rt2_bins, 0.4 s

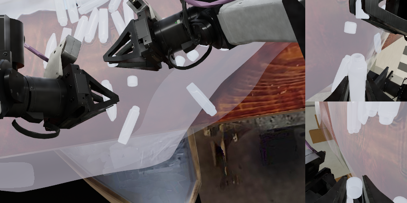R 334 49 54, -5 91 -40, -5 -41 -91, 17. L 259 71 63, 3 -77 -64, 7 -63 77, 16. Camera 44 36 689, 31 -5 -95, -17 -98 0

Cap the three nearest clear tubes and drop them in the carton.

0 128 128 127 127 129 127 255 128 128 128 128 128 129 255
